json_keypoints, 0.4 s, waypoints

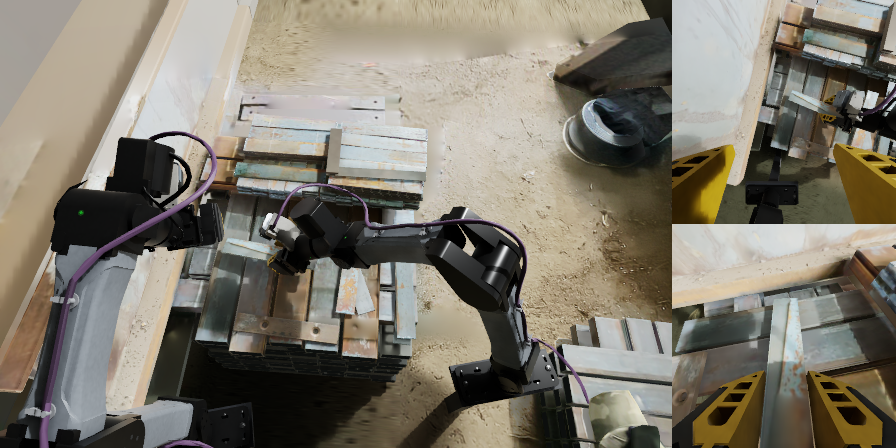R 332 120 56, 30 72 -63, 91 -42 -4, 39. L 278 254 294, 45 1 -89, 1 -100 -1, 93. Camera -96 56 889, 50 -8 -86, -17 -99 0
{"right": {"points": [296.0, 33.8, 132.1, 305.6, 131.9, 57.7, 358.6, 107.4, 55.2]}, "left": {"points": [223.6, 252.6, 401.2, 278.5, 197.8, 293.6, 277.6, 310.8, 294.9]}}

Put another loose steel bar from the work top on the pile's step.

{"right": {"points": [296.4, 34.5, 190.2, 327.5, 129.3, 122.7, 345.7, 120.9, 122.3]}, "left": {"points": [223.5, 252.7, 401.3, 278.4, 197.8, 293.8, 277.6, 310.8, 295.0]}}
